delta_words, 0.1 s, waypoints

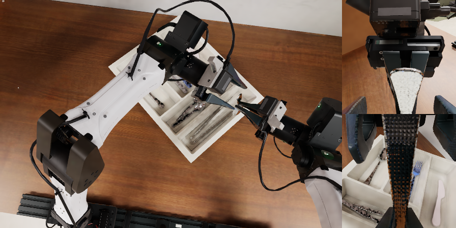R 180 531 167, -77 28 57, 52 -24 82, 9. L 153 483 177, 86 21 -46, -51 24 -83, 54. Camera 747, 0 96 27, 100 0 0

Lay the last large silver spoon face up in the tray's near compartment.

R down 1 tipaway 0 close 9 L right 2 up 1 near 4 tipaway 0 close 1
